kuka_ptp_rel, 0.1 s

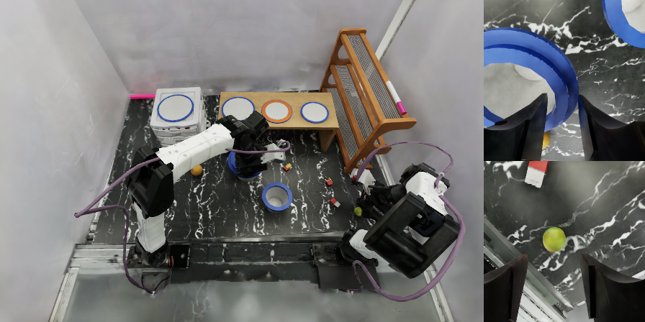R joints -44 74 42 -64 -24 -104, 149 -397 69, 23 36 -90, 84 -54 1, 59. L joints -46 111 94 -59 13 40, 265 5 120, 0 -32 -95, -100 -3 1, 31. Camera -122 11 846, 51 2 -86, 0 -100 -2

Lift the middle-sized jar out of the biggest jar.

R: GRIP(59.2)
L: PTP_REL {A1 -0.08, A2 -0.65, A3 -1.02, A4 1.48, A5 -0.21, A6 -0.38}
L: GRIP(25.9)
